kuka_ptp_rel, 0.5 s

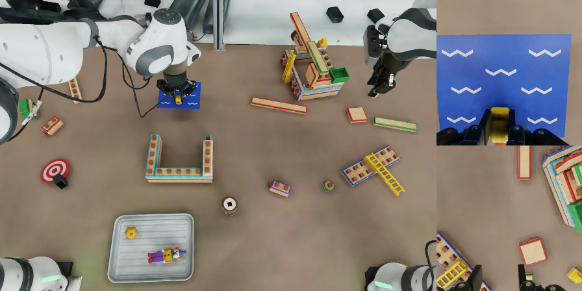R joints 6 6 -1 -119 0 123 -74, 559 -477 242, 0 0 -100, 98 -18 0, 43. L joints -14 47 -27 -83 27 123 -48, 614 150 101, 3 4 -100, 1 -100 -4, 22. Camera 11 -1 904, 45 0 -89, 2 -100 1

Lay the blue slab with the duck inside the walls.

R: GRIP(43.6)
L: PTP_REL {A1 -6.86, A2 -11.74, A3 -1.33, A4 -14.71, A5 -0.04, A6 -4.05, A7 -12.06}
L: GRIP(0.4)
